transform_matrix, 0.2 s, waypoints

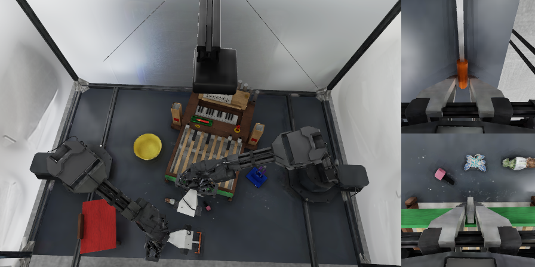R -79 7 67, -9 -2 -100, 24 97 -4, 10. L -250 165 19, -4 23 -97, -100 7 5, 15. Camera -283 6 998, 43 0 -90, 4 -100 2
right matrix: -0.966 0.241 -0.090 -0.079 0.244 0.970 -0.016 0.007 0.084 -0.038 -0.996 0.067; gripper: 0.010
left matrix: -0.076 -0.996 -0.035 -0.250 -0.971 0.066 0.231 0.165 -0.228 0.052 -0.972 0.019; gripper: 0.015

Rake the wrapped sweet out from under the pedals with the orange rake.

right matrix: -0.968 0.235 -0.092 -0.079 0.238 0.971 -0.024 0.006 0.084 -0.045 -0.995 0.063; gripper: 0.000
left matrix: -0.071 -0.997 -0.033 -0.250 -0.971 0.062 0.229 0.165 -0.227 0.049 -0.973 0.019; gripper: 0.000
